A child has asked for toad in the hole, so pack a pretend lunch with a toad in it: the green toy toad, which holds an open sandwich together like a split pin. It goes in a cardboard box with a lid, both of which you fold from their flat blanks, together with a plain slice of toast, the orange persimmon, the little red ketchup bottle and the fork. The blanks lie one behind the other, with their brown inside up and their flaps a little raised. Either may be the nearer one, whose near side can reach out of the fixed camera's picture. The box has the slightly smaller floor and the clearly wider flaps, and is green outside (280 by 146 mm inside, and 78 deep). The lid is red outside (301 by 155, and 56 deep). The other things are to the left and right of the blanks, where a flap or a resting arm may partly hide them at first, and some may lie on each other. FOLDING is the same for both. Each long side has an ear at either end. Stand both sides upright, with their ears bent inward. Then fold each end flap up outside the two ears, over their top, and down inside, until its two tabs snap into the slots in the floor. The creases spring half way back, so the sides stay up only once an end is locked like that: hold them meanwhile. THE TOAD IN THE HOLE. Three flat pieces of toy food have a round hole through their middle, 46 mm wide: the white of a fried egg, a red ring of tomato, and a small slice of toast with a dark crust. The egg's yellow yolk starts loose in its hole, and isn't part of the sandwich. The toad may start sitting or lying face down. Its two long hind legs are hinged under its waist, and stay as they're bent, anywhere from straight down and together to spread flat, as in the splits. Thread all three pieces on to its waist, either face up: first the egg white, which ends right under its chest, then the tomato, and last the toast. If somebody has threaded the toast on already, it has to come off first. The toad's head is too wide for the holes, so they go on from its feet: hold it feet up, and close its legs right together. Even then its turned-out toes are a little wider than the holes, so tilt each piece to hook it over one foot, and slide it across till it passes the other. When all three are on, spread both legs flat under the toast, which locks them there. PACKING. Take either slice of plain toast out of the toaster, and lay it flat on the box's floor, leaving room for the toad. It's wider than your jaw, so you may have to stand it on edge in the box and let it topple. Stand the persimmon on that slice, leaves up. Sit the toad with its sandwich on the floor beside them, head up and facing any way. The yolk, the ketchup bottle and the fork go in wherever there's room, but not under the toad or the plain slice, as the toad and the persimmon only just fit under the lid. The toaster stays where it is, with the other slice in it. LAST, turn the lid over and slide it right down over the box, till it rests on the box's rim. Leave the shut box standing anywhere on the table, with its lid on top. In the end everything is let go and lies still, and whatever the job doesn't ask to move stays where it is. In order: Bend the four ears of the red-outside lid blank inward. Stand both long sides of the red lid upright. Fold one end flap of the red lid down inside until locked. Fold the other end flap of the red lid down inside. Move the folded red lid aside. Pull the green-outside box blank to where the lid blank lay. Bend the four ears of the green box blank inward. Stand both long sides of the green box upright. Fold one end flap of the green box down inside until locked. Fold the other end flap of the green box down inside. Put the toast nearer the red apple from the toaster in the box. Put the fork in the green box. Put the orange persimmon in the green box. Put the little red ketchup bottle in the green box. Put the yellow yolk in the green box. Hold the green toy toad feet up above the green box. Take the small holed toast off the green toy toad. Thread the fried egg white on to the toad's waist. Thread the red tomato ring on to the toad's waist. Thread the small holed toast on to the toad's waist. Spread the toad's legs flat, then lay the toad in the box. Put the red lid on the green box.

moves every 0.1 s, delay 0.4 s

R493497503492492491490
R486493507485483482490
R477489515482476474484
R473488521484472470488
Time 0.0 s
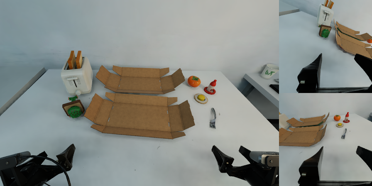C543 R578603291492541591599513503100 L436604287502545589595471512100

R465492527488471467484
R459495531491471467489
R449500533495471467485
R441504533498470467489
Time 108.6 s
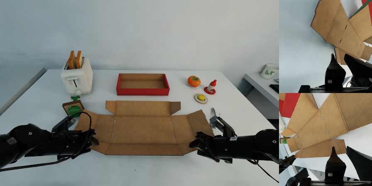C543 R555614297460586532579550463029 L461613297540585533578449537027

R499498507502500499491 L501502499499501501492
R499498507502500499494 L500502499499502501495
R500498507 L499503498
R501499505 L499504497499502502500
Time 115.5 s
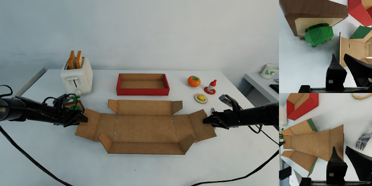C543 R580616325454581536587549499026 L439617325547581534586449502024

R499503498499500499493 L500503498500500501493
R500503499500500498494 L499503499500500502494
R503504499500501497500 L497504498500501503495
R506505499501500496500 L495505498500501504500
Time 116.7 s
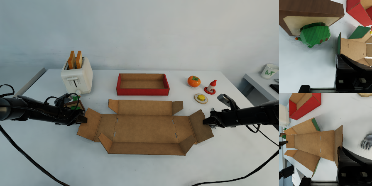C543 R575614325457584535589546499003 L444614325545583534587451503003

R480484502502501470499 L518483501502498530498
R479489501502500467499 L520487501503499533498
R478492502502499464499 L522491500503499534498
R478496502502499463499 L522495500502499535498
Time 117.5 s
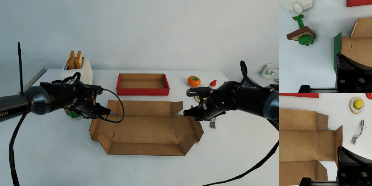C543 R561607324527591532596472499003 L458607324475591532596526499002

R495497502503499496518 L503498501502500503498
R499497502503500498500 L501498502
R500497503 L500498502
R500497503 L500498502
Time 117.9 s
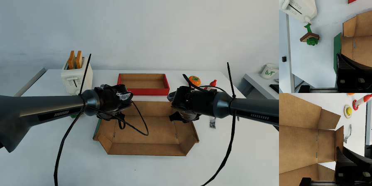C543 R556607324547582533586450502027 L463607324454583532587549500002

R499498503 L500498502
R496490503505498505500 L500498502
R493481503507497510500 L500498502
R489475503509496515500 L500498502
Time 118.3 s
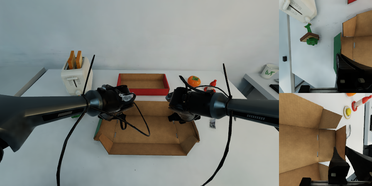C543 R556607324548581533586449501028 L463607324454583532587549500002

R487474503509496517500 L500498501
R484486510504486512506 L499499501501500499498
R481498517501476506506 L498500500501500498498
R477506522499468501509 L497500500500500496498
R475509523498466500506 L497501501500500495498
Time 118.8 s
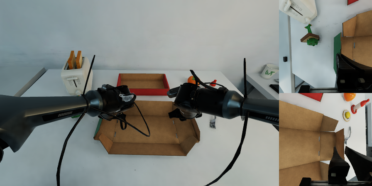C543 R553600325535585540592461500029 L463607324453582533587550499002

R475511524497465499508 L497500501500500495498
R474511525497465499506 L497501499500500494498
R473508526498465499509 L497501498500500494498
R472507526499465500506 L497501498500500494498
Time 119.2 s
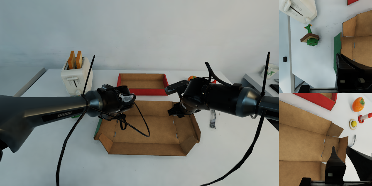C543 R547601330520587545588464530039 L463607325455583534588548499002

R472507526499465500509 L497501499500500494498
R472507526499465500506 L496501499500500494498
R473507525499465500509 L496501499500500494498
R473507525499465500506 L497501499500500494498
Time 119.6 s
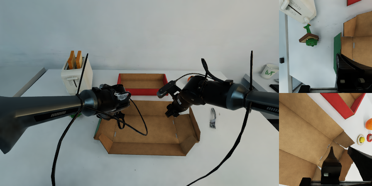C543 R541605336506589545573465559048 L462607325458584534589545499002

R474507525499466500509 L497501499500500494498
R474506525499466500506 L497501499500500494498
R476507523498466499508 L497501499500500494498
R477508521497466498506 L497500499500500494498
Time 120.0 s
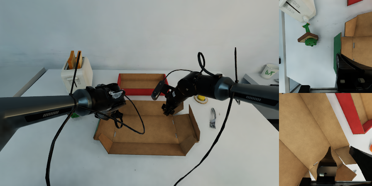C543 R533609343491592539545469584059 L461607324462586534591541500002

R485505513498477499500 L498500499500500495498
R492502505499488500500 L499500499500500496498
R497499501500497500500
R499498502
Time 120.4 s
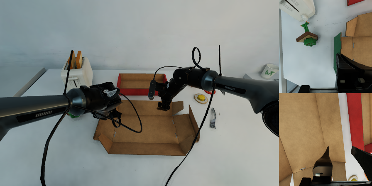C543 R525612351477593530510472595069 L460607325465588534593537500002

R499498502
R499499501
hold
hold
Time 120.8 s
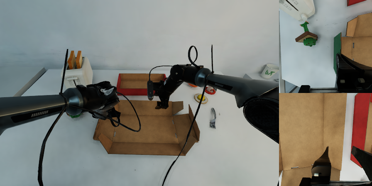C543 R523613352475593526499473596070 L460607325467588534593536499002

hold
hold
hold
hold
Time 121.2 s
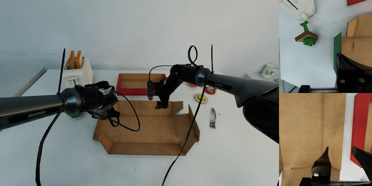C543 R523613352475593526499473596070 L460607324468589533594534500002

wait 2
R501510500496500500500
R502520499491500500500
R502528497488500500500
R502530494487500501500
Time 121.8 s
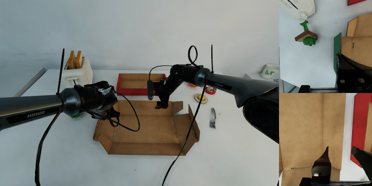C543 R523613352475593526500473596070 L460607324468589533594534500002

R502523489489500501493
R501516486491499501493
R501501485493499501487
R501492483494499500491
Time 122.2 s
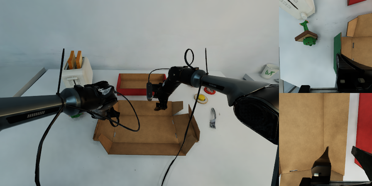C543 R523620352475595518501482598070 L460607324468589533594534500002

R502483480494499500485
R501476476494499500485
R501477474492499500485
R501482473489500500485
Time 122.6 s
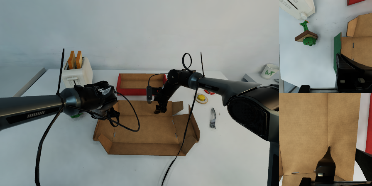C543 R523622350475596512501487599056 L460607324468589533594534499002

R499488478488500500485
R499492483488499500485
R499496487490499500485
R499500489493499500487
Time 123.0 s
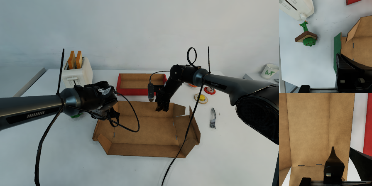C543 R524615345475596509501491600033 L460607324468589533594535498002

R499501490494499501489
R499502490495499501492
R499502491495499500495
R499503492496499500500
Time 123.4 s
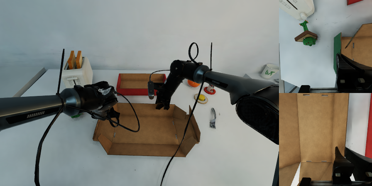C543 R524613343475597503501497600012 L460607324468589533594534499002

R499503495
R500503496
R500503496
R500503496 L500500500500501501526
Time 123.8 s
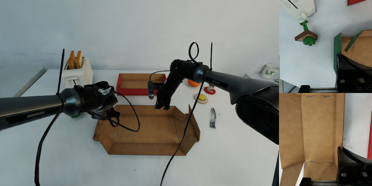C543 R524613342474597500501500600003 L460607324468589533594534500002

R500503496 L500500500500501501526
R500503496 L500500500500501501517
R499503496
R499503496 L501500501499503501500
R500503497 L501500501499503501500
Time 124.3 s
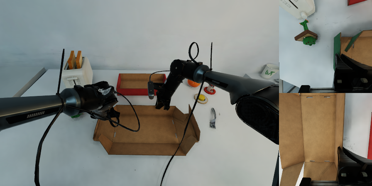C543 R524613342474597500501500600003 L460607324468589533594533502026

R500502497 L501500501499503502500
R500501498 L510483500504505496500
R500500500 L520466500509506490500
R499500499 L516474471505507486524
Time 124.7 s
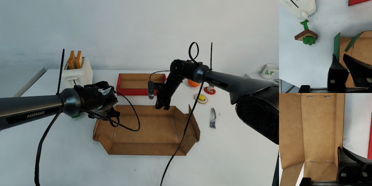C543 R524613342474597500501500600003 L460607324468589533594533503027

R500500499 L511490442500508486524
L503507420495508487536
L500514412492508487525
L499514412492508487536
L499513412492508487525
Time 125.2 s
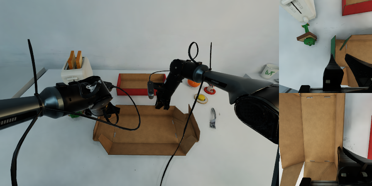C543 R523613342474597500501500600003 L463598317481589541598520502050

L498510440494505492512
L497507469496503498500
L498504490498503501500
L499503496500504502500
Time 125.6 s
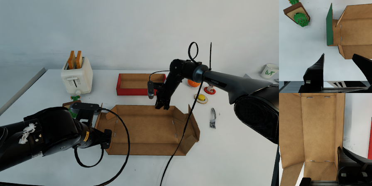C543 R523613342474597499500501600003 L464601289500593536600502494098

L499503496500504502500
L498503496499504502500
L498503498499503502500
L498503498500504502500
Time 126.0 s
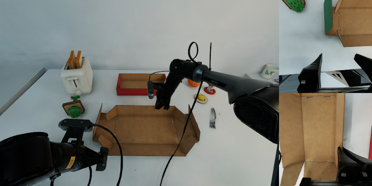C543 R523613341474597498500502600003 L463602282503594533600498495098

L498503498500504502500
L498503498500504502500
L498503498500504502500
L498503498500504502500
L499502498500504502500
L499502498499504502500
L499502499500504502500
L499502499500504502500
L499502498500504502500
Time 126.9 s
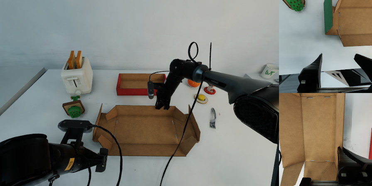C543 R523613341474597498500502600003 L463603281504594533600498496098

L499502498500504502500
L499502499500504503500
L499502499500504502500
L499532497500503502500
R500501500 L499562496500503502500
L500563498500503504500
L501549502501504506500
L503528508501505506500
L502519511501505505500
R500500498 L500512516500505504500
R500500495 L499506520500505503500
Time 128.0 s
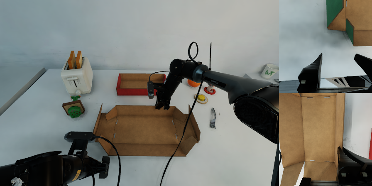C543 R523613341474597498500502600003 L462620281500595533600500498098

R500501494 L499494525500505502500
R500501493 L501483529500505501500
R499501493 L502476530500504501500
R498501491 L502473530499503500500
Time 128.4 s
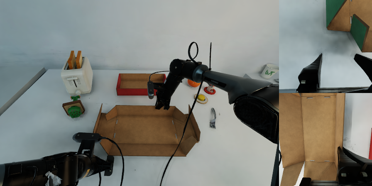C543 R523613341474597498500502600003 L462624285498595532600503499098

R498501489 L503477542496507500500
R498501487 L504481554493512501500
R497501487498498500499 L508492543492519494500
R496501488498497499499 L510501526493523487500
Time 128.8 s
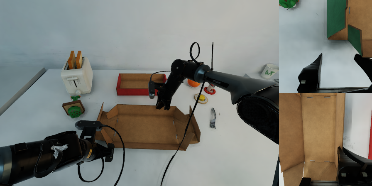C543 R524612342474597501503500600003 L462616297499595532600502497098

R495501488497496499499 L514506516494525481500
R494501488497496499499 L517507515496525478500
R493501489497496499499 L524498514503518496500
R492501489497496499499 L529489511510511514500
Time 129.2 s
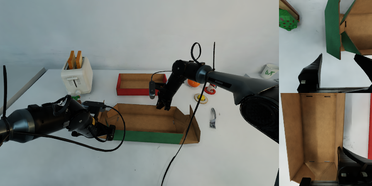C543 R525612342474596502505499600003 L462614307507597522599496485098

R490500491497496500499 L533484507514505524500
R487501492497496500499 L536484506515503525500
R489501493497496500499 L533488504513507520492
R491501494497496500499 L530492502511511517492
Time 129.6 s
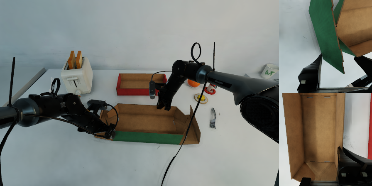C543 R525612342475597503505499600003 L469615309515597517594492466098

R492501494497497500499 L524496501507516511485
R493501494497497500499 L520499501505518505485
R493501494497498500499 L517502501503519502485
R494501494497498500499 L516503500502519501485
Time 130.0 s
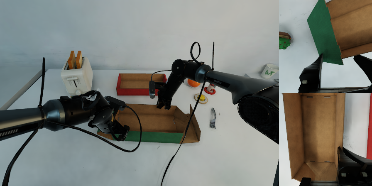C543 R525612343475597502503499600003 L476611309494596527592517463092

R494501495497498500499 L515504500501516500490
R495500496497498501499 L512504500501511499500
R495500497497499501499 L510505499501508499500
R495499498 L509505499501506499500
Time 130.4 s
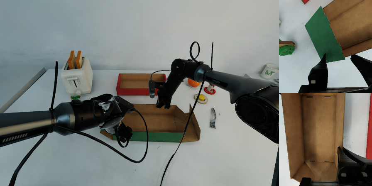C543 R525612344475597502502499600003 L479610309492595531585523452069

R495499497497499500534 L508505499500506499500
R495499496497500500534 L507505498500506500500
R495498495498500500523 L506506498500506500500
R494497497499500501505 L505506497500505501500
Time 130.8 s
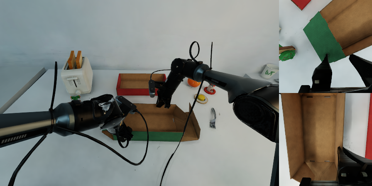C543 R525613345475597500501500600007 L481610310495594533582523448066

R494496497 L505506497499505500500
R494496497 L505506497499505501500
R494496497 L504506497499505501500
R494479498505501504500 L504506497499505501500
